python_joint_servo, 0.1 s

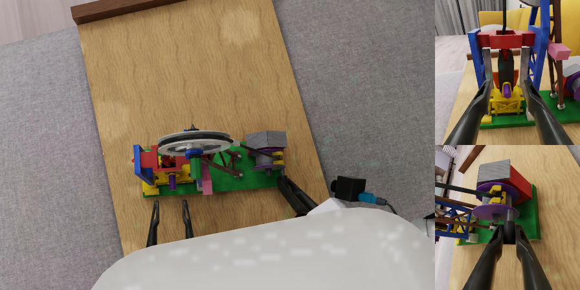R joints -44 -45 106 -14 123 -15 -56, 224 -103 63, 80 33 -50, -8 -76 -65, 12. L joints 15 12 -32 -6 -5 22 -21, 218 73 119, 98 -17 -1, -17 -98 0, 33. Camera 163 17 781, 19 -4 -98, -20 -98 0
right.servo_j([-0.768, -0.785, 1.842, -0.249, 2.154, -0.262, -0.973])
right.gripper.move(0.012)
left.servo_j([0.265, 0.207, -0.551, -0.112, -0.080, 0.390, -0.371])
left.gripper.move(0.033)

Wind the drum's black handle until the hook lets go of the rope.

right.servo_j([-0.751, -0.738, 1.844, -0.173, 2.150, -0.233, -0.963])
right.gripper.move(0.000)
left.gripper.move(0.034)
